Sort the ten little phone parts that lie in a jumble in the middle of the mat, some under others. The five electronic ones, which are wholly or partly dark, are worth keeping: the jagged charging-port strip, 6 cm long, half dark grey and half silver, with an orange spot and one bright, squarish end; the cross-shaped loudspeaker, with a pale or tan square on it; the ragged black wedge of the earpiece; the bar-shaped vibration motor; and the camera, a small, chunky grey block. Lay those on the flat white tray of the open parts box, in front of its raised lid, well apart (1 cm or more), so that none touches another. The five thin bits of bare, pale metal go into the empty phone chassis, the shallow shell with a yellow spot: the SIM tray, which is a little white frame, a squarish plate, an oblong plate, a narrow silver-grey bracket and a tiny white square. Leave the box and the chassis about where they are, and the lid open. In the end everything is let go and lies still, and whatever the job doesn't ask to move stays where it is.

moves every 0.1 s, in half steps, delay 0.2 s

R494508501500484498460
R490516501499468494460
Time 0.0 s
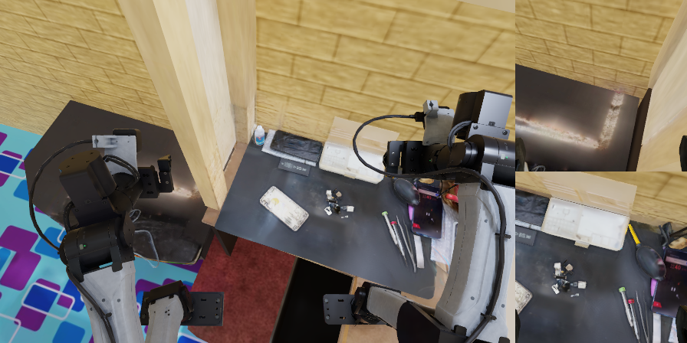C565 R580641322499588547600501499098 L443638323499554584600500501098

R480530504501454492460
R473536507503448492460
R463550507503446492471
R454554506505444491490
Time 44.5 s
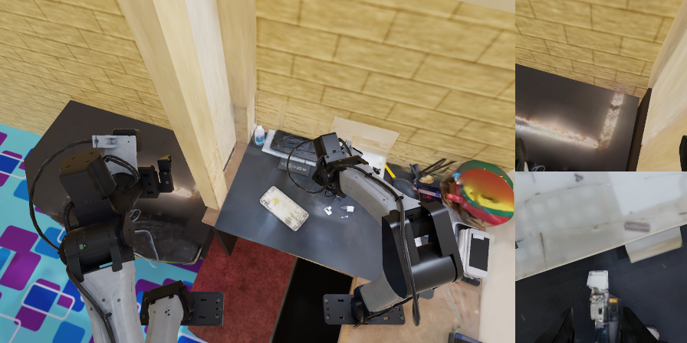C565 R557707338519592534584502445030 L443639323499554584600500501098

R506486513505502495500
R506484513507502495500
R506484515507502495500
R506484515507502495500
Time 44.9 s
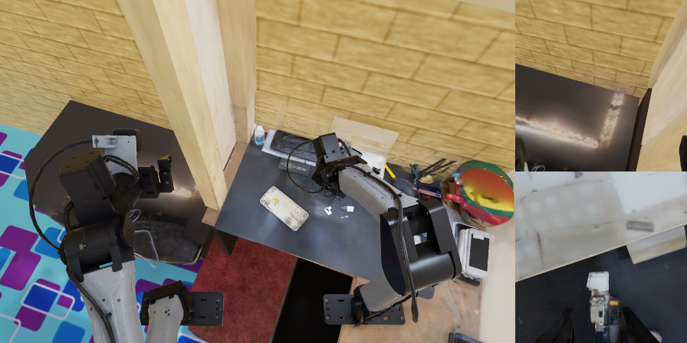C565 R557708338520592533584502445030 L443639323499554584600500501098

R506484515507502495500
R506484515507502495500
R506484515507502495500
R506484513507502495500
R504484514505502495500
R501486512
R499486512
R499490508
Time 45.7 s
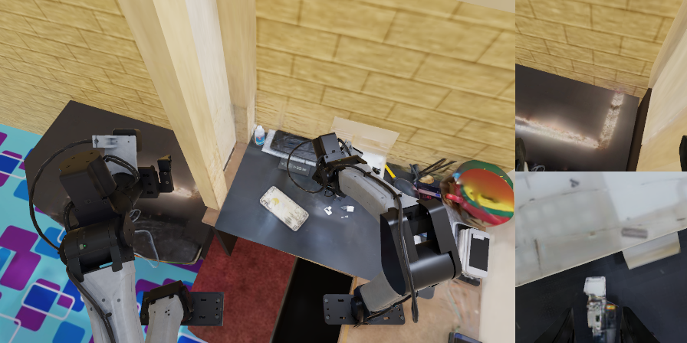C565 R558708339522591534583501445030 L443639323499554584600500501098

R497490508
R497490508
R497490508
R497490506
R497490506
R498492504
R498492504
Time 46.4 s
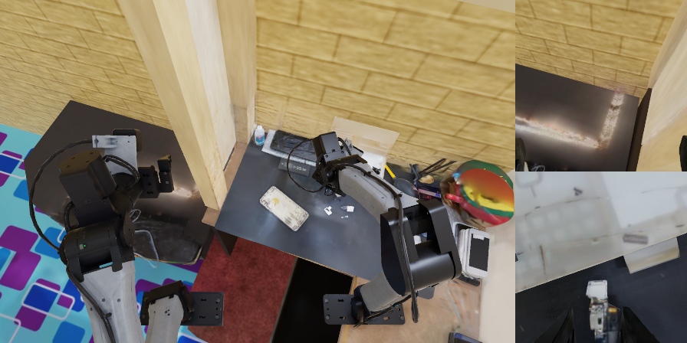C565 R558707340522591535583501445030 L443639323499554584600500501098

R498494504
R498494504
R498494504
R498494504
R500500500498502500500
R499508494496504500500
R501510492
R501512492496502500500
R501514492494502499500
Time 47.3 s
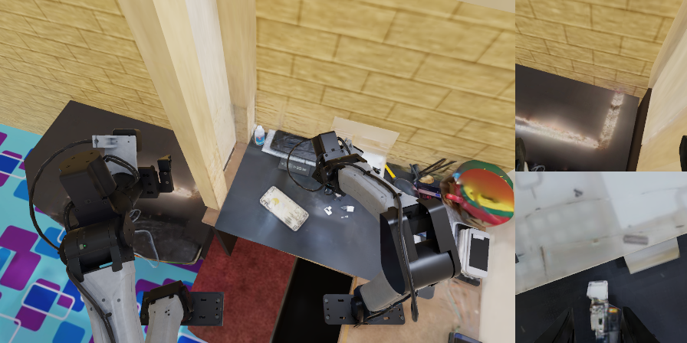C565 R558707340523591534583500444030 L443639323499554584600500501098

R503518492494500499500
R503520492494500499500
R501516494496500498500
R503516494
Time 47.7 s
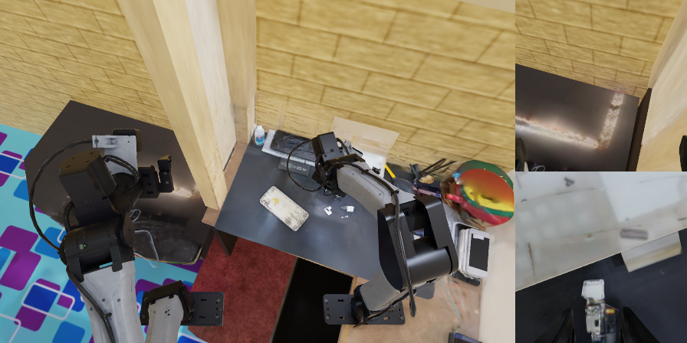C565 R558709339523592532582499443030 L443639323499554584600500501098

R503512496
R502508496
R503508494
R503508496
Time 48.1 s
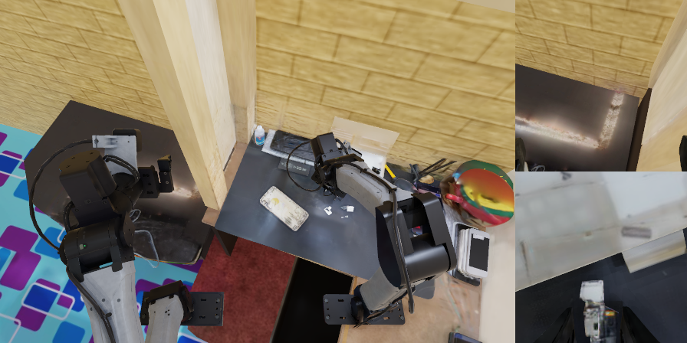C565 R558710339524592531582498443030 L443639323499554584600500501098

R503508494
R503508494
R503508494
R503508494
R503508494
R503508494
R503508492
R503508492
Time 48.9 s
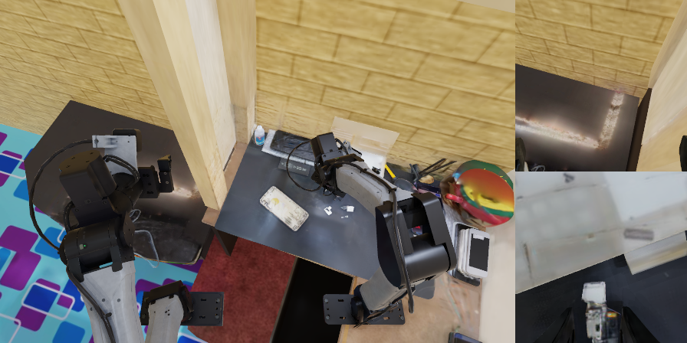C565 R558710339524592531582498443030 L443639323499554584600500501098

R503508492
R503508492
R503508492
R503506492
R501504494
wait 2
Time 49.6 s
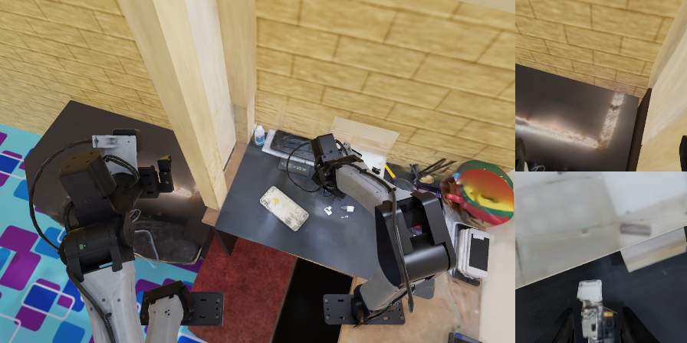C565 R558711338524592531582498443030 L443639323499554584600500501098

R502502498498500498500
R502506498
R502504498
R500502498
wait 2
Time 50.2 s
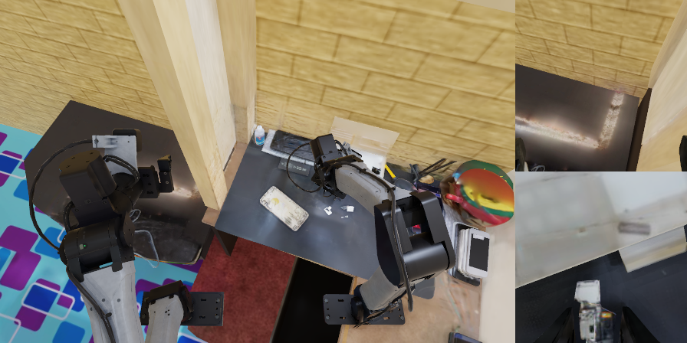C565 R558712338524592530582497443030 L443639323499554584600500501098

R500502498498500500495
R500502498498500500495
R500502498498500500490
R500502498498500500490
R500502498498500500490
R500502498498500500490
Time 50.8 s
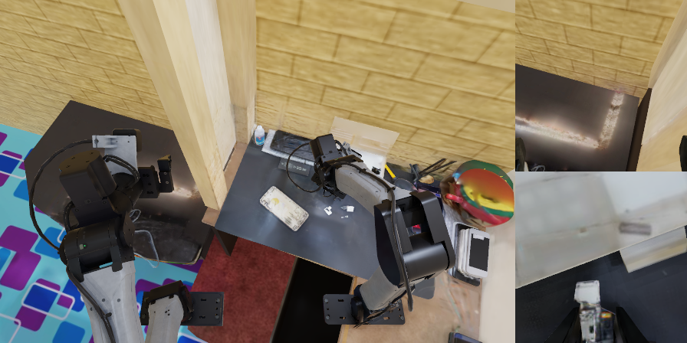C565 R558712338524592530582497443021 L443639323499554584600500501098

R500502498498500500495
R500502498498500500495
R500500498498500500495
R500500500498500500505
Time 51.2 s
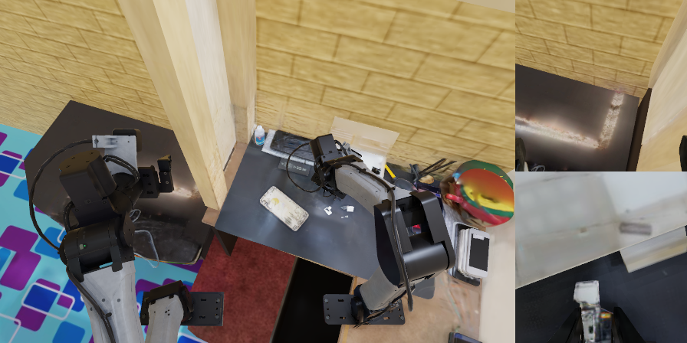C565 R558712338524592530582497443020 L443639323499554584600500501098

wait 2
R498488504504500502507
R499476508508500501500
R496456502514494498500
R494436499520488496500
R497406506526482495500
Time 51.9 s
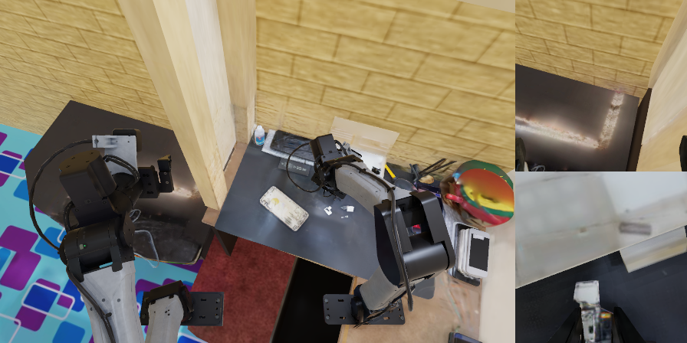C565 R558711338525592530582497443020 L443639323499554584600500501098

R502388516527478493500
R515396544527476491500
R523404574527476489500
R528420595529476490500
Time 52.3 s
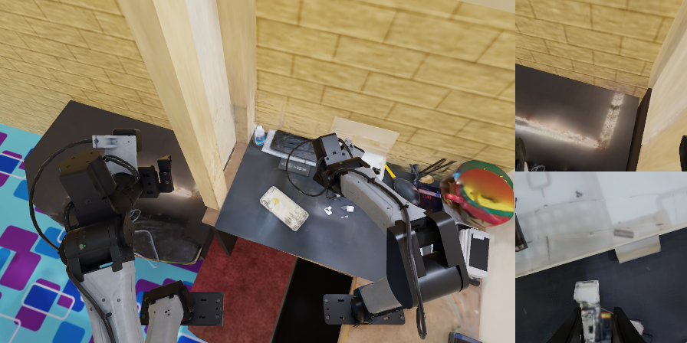C565 R558700338524589540587499450020 L443639323499554584600500501098

R528436595529476490500
R521462570519478492500
R512484553513478490500
R506488552517478494500
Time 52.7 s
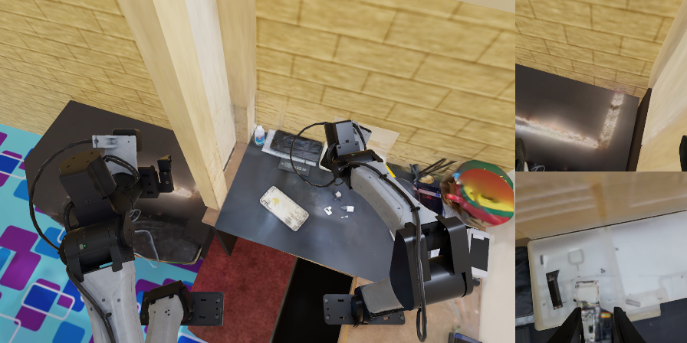C565 R562693350524582551590502456020 L443639323499554584600500501098

R505490544517480494500
R505504522507484495500
R502518504500488498500
R502520500498490500500
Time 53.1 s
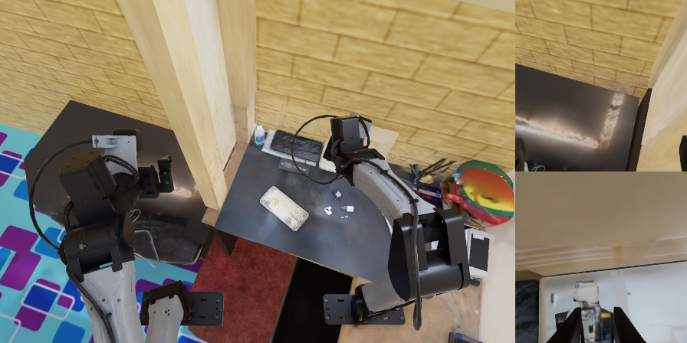C565 R564692358522577560593502464020 L443639323499554584600500501098

R502516500500492502500
R500508500502492502500
R500508500502494502500
R500510502
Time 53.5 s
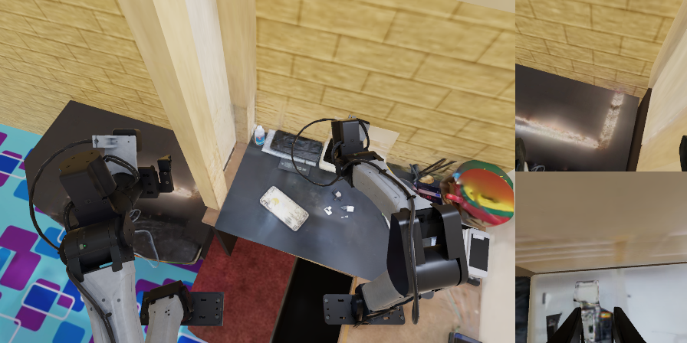C565 R564696358521577560594501466020 L443639323499554584600500501098

R500506502
R500504500
R500500500504498500500
hold
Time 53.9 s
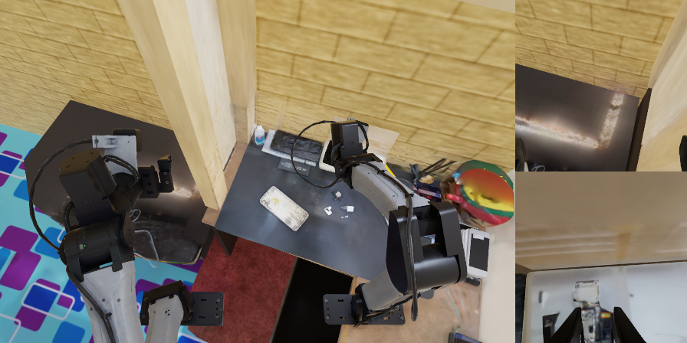C565 R564698358521578560594500467020 L443639323499554584600500501098

hold
R500496502
R500494502
R500496500
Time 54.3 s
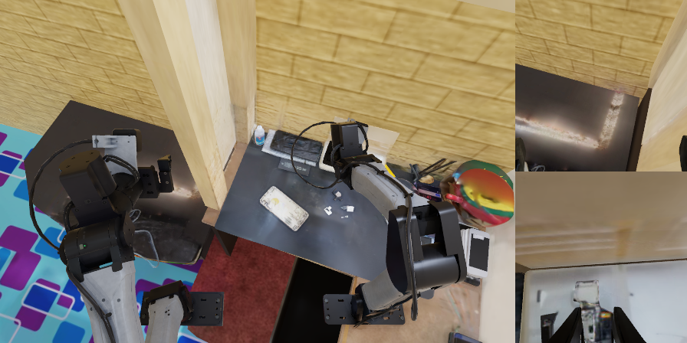C565 R564699358520577560594501467020 L443639323499554584600500501098

R500494500
R500494502
R500494502
R500494502
R500494502
R500494502
R500494502
R500494500
R500494500
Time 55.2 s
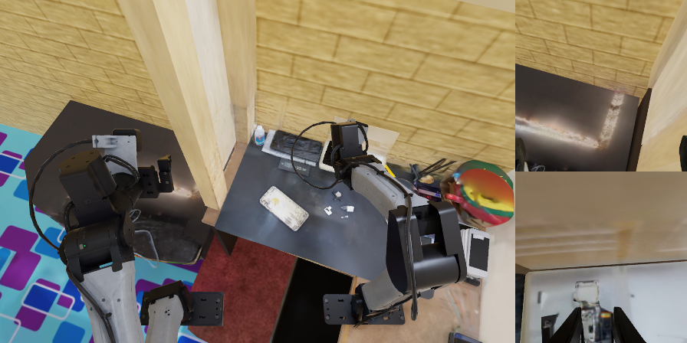C565 R564699358520577561594501467020 L443639323499554584600500501098

R500494500
R500492502
R500492502
R500492502
R500492502
R500492502
R500494502
R500492502
R500494502
R500494500
R500494500
R500498500500500502500
R500504500
R500506498498500500500
R500510498
R500508498
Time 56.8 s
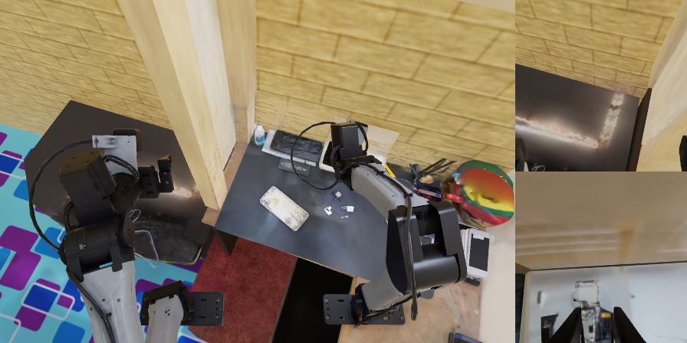C565 R564699358520577561595500468020 L443639323499554584600500501098

R500508498
R500508498
R500508498
R500508498
R500508498
R500508498
R500506498
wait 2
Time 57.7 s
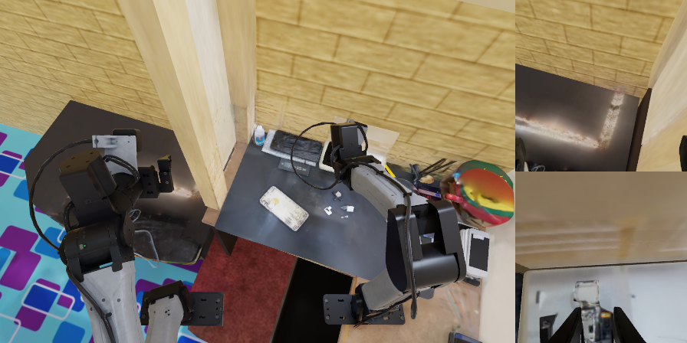C565 R564699358520577560595500468020 L443639323499554584600500501098

hold
R500502498498500502514
R500500498498500502509
R500498500
R500494502502500502500
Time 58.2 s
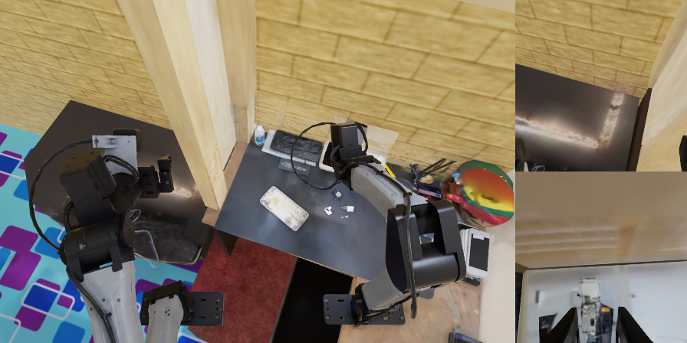C565 R564700357520577560595500468028 L443639323499554584600500501098

R499470506508500501500
R499446508516500502500
R499418510525500503500
R499394512531500502500
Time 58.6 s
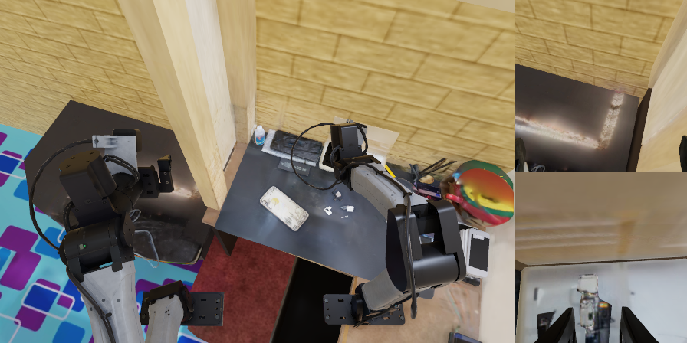C565 R564700357520578560595500468029 L443639323499554584600500501098

R497410490515510508518
R494438466497520512518
R488460451490530517509
R480458454498534520500
